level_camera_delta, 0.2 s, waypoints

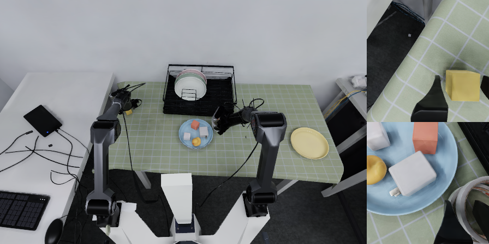R 158 938 596, -47 85 26, 49 0 87, 35. L -353 950 724, -17 93 31, 87 -1 49, 59. Camera 978, -2 83 55, 100 3 0

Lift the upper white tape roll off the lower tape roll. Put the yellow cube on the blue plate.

R500500500500500500496 L500500500500500500497
